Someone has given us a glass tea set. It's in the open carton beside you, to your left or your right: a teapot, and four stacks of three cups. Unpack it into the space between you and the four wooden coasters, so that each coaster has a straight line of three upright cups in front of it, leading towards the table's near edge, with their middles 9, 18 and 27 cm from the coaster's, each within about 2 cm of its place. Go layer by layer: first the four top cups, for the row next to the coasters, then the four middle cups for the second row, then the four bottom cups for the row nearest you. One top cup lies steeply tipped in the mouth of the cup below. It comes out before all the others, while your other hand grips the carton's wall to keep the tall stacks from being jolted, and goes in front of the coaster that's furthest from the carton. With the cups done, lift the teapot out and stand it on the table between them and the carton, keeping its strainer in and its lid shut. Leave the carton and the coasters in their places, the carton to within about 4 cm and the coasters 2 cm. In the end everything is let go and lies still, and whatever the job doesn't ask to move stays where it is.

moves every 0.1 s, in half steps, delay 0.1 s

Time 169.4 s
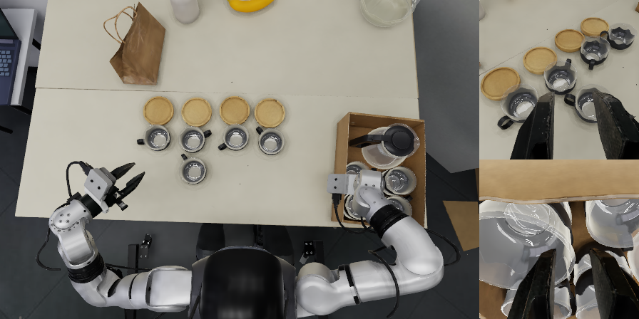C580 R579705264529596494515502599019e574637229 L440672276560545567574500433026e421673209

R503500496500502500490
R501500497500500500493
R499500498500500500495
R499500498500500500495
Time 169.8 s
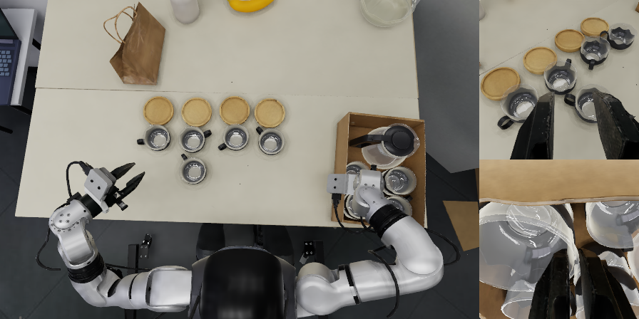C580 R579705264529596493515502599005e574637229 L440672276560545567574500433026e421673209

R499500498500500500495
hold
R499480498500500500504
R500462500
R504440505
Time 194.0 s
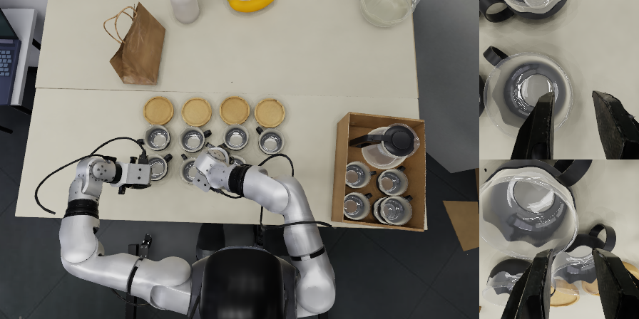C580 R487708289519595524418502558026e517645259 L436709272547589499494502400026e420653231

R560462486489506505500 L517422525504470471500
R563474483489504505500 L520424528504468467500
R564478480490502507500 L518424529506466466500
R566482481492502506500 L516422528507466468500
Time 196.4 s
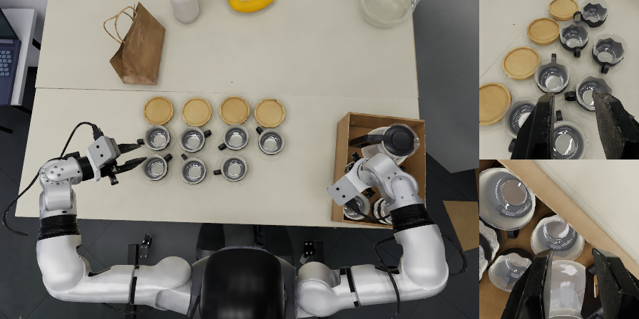C580 R568690271505600502439502579026e574635226 L442673285573557538546501411026e420642223

R569500469496504502500
R571500468497506504500
R567502468497506504500
R545502478
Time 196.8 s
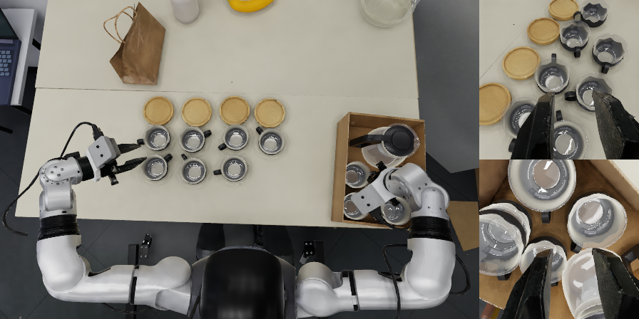C580 R581690265505600500443503582026e576637222 L442673285573557538546501411026e420642223

R537504480499504503500
R533506482
R533506482497504504500
R529504486
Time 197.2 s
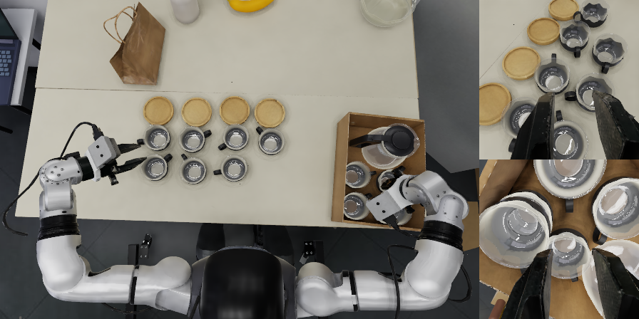C580 R588691262504600499445503584026e576637221 L442673285573557538546501411026e420642223

R516502492499502503500
R511506495502504504500
R507510496
R510512493
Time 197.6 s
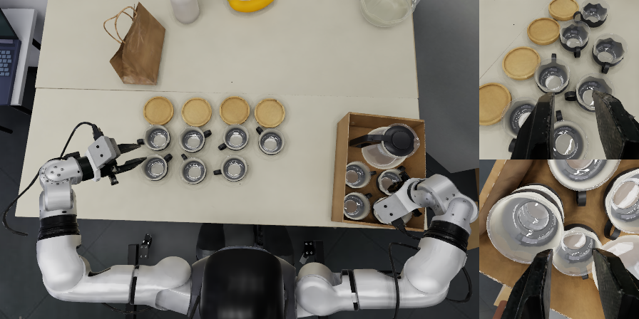C580 R592692260503600498447503585026e576638222 L442673285573557538546501411026e420642223

R510510493499502503500
R510512493
R509510496497502504500
R505506497
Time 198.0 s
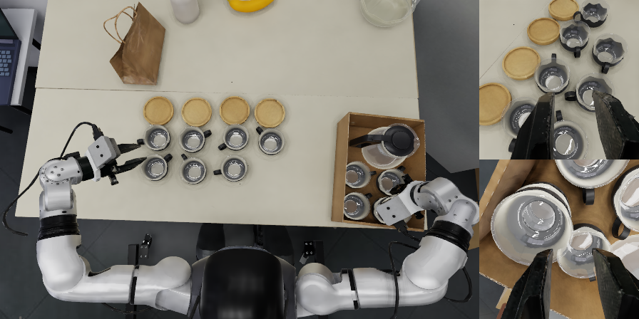C580 R594694259502600498448503585026e576638223 L442673285573557538546501411026e420642223

hold
hold
hold
hold
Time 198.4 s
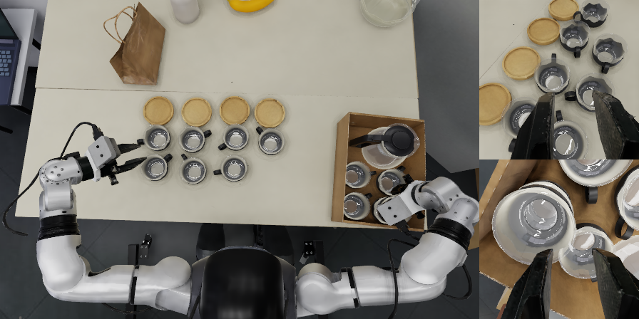C580 R594694259502600497447503585026e576639224 L442673285573557538546501411026e420642223

hold
hold
hold
R498518501
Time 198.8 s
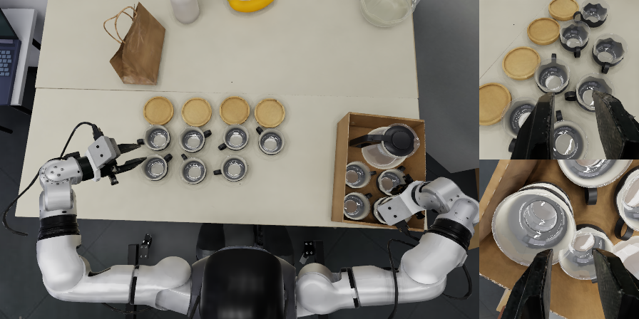C580 R594694259501600497448503585026e576639225 L442673285573557538546501411026e420642223

R496534502
R498544501
R498542501
R502534499
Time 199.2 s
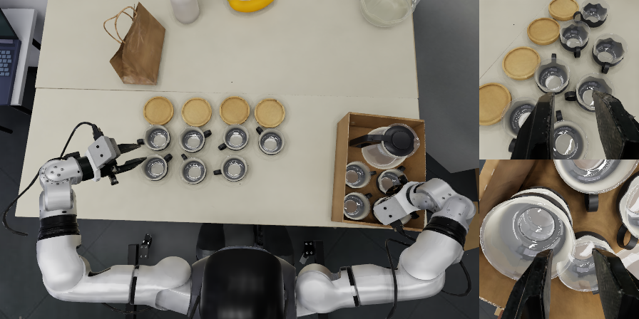C580 R593700259500600497448502585026e576640226 L442673285573557538546501411026e420642223

R502528499
R502518499
R502512499
R502506499499500498494
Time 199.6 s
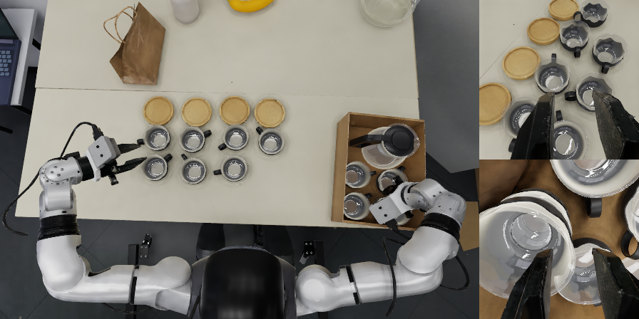C580 R593704259501600498448502585026e576641227 L442673285573557538546501411026e420642223

R502504499498500496494
R502502499499500498488
R501502497499500498488
R504500498499500498490
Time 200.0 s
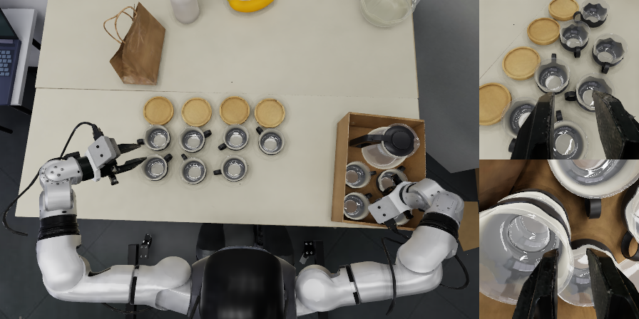C580 R593705260501600498448502585014e576641227 L442673285573557538546501411026e420642223

R504500498499500498493
R502500499499498498495
hold
hold
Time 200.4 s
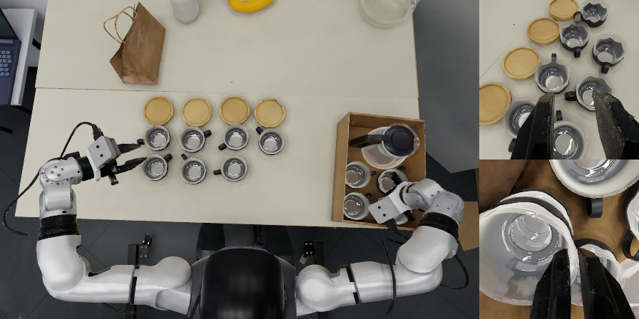C580 R593705259501600497448503585004e576641227 L442673285573557538546501411026e420642223

hold
R500480500500500500504
R500460500
R488442508
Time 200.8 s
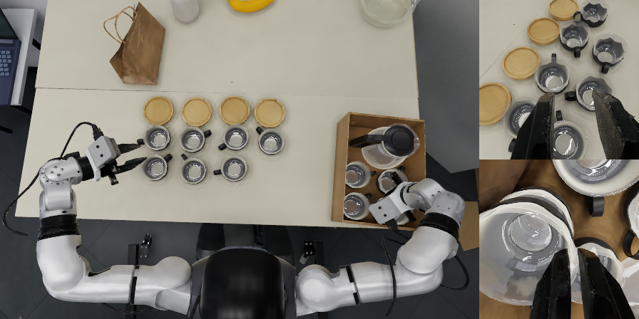C580 R593703259502600497447504585004e576640226 L442673285573557538546501411026e420642223

R478436515
R457442525
R444450532498498501500
R437460535
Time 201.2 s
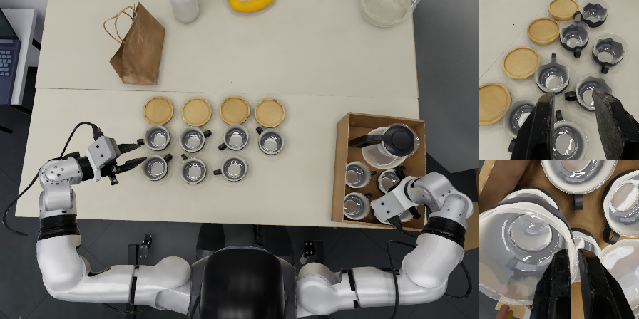C580 R589693262502600497448504585004e576638224 L442673285573557538546501411026e420642223

R434466539
R430470539
R427472538
R426474536499500503500
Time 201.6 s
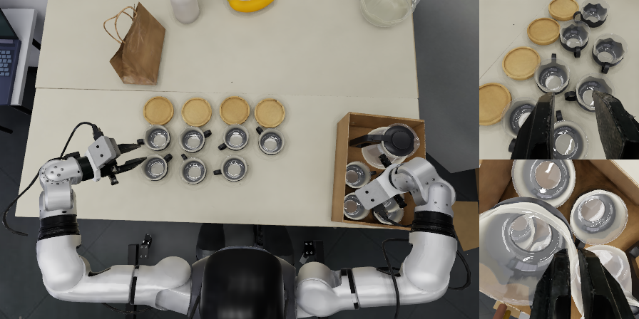C580 R579688268502600496448505585004e575636225 L442673285573557538546501411026e420642223

R424476537
R423480533
R422482531
R421490530
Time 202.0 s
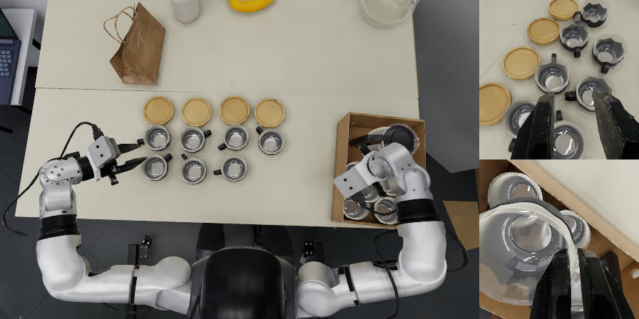C580 R567685273502600494447506585004e572633230 L442673285573557538546501411026e420642223

R419494530
R420502528e467476538
R420506528e464476540
R427518520
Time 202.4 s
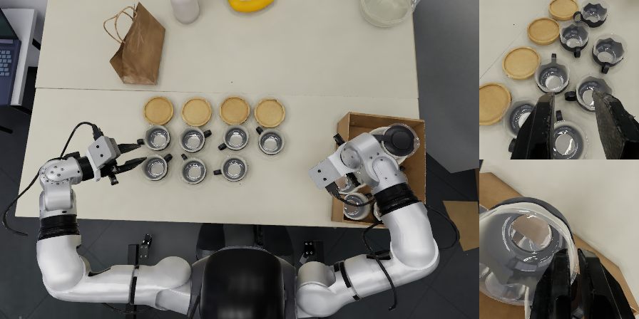C580 R553685278502600495446505584004e568630236 L442673285573557538546501411026e420642223

R431526518
R429528519
R427526520
R426526521
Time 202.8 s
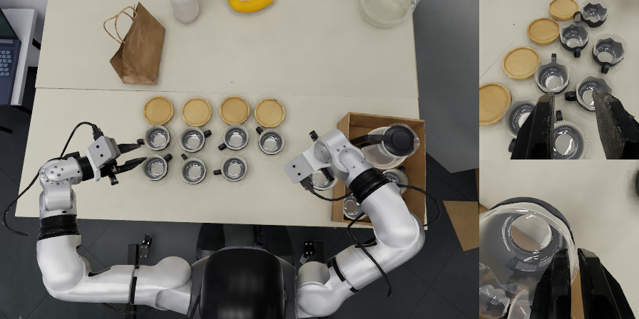C580 R541690281503600494447507584004e561629244 L442673285573557538546501411026e420642223

R426526521
R427526520505502502500
R428526522506504504500
R429528519506504504500
